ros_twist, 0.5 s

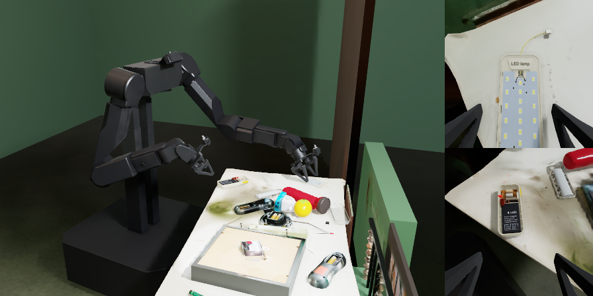R 391 -40 100, 50 54 -68, 74 -67 0, 85. L 747 256 26, 60 -13 -79, -22 -98 0, 80. Base. Camera 1230 -1481 803, -44 83 -34, 88 47 0

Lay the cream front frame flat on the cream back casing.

right_twist: {linear: {x: 0.000, y: 0.000, z: 0.000}, angular: {x: 0.00, y: 0.00, z: 0.00}}
right_gripper: {position: 0.086}
left_twist: {linear: {x: 0.002, y: -0.001, z: -0.019}, angular: {x: 0.02, y: 0.01, z: 0.00}}
left_gripper: {position: 0.080}
cmd_vel: {linear: {x: 0.000, y: 0.000}, angular: {z: 0.000}}
